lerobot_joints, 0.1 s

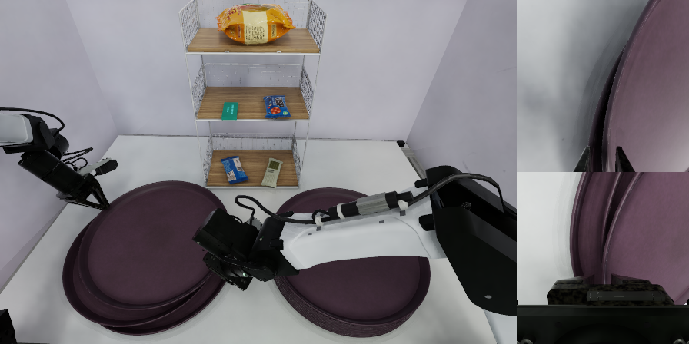R joints 70 127 88 -18 15 92, 219 87 48, 41 41 -82, 32 77 55, 19. L joints 15 121 85 -63 31 40, 367 413 65, 1 -51 -86, -38 -80 47, 19. Camera -84 5 589, 75 0 -66, 1 -100 1
{"right_j1.pos": 70.0, "right_j2.pos": 126.5, "right_j3.pos": 87.6, "right_j4.pos": -18.3, "right_j5.pos": 14.6, "right_j6.pos": 92.1, "right_grip.pos": 20, "left_j1.pos": 15.5, "left_j2.pos": 120.6, "left_j3.pos": 85.3, "left_j4.pos": -63.2, "left_j5.pos": 30.8, "left_j6.pos": 39.9, "left_grip.pos": 20}

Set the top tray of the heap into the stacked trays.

{"right_j1.pos": 69.8, "right_j2.pos": 127.7, "right_j3.pos": 89.1, "right_j4.pos": -18.8, "right_j5.pos": 14.1, "right_j6.pos": 92.2, "right_grip.pos": 15, "left_j1.pos": 15.1, "left_j2.pos": 120.3, "left_j3.pos": 84.1, "left_j4.pos": -62.1, "left_j5.pos": 30.9, "left_j6.pos": 39.4, "left_grip.pos": 15}
